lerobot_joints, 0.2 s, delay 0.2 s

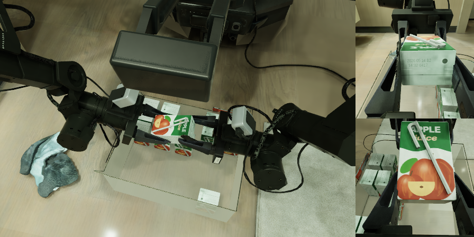R joints 26 93 -49 -36 48 -81, 280 -47 241, -2 96 -27, 100 3 1, 51. L joints -30 108 -53 -62 -64 66, 278 1 255, 3 -100 7, -100 -2 1, 50. Camera 556 42 768, -50 -11 -86, -21 98 0
{"right_j1.pos": 26.5, "right_j2.pos": 92.9, "right_j3.pos": -49.1, "right_j4.pos": -35.7, "right_j5.pos": 47.8, "right_j6.pos": -80.9, "right_grip.pos": 50, "left_j1.pos": -29.7, "left_j2.pos": 107.8, "left_j3.pos": -53.0, "left_j4.pos": -62.4, "left_j5.pos": -64.2, "left_j6.pos": 65.9, "left_grip.pos": 50}

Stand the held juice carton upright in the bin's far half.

{"right_j1.pos": 22.9, "right_j2.pos": 90.0, "right_j3.pos": -47.4, "right_j4.pos": -33.8, "right_j5.pos": 51.4, "right_j6.pos": -81.7, "right_grip.pos": 79, "left_j1.pos": -29.3, "left_j2.pos": 108.2, "left_j3.pos": -53.1, "left_j4.pos": -62.7, "left_j5.pos": -64.2, "left_j6.pos": 65.6, "left_grip.pos": 35}
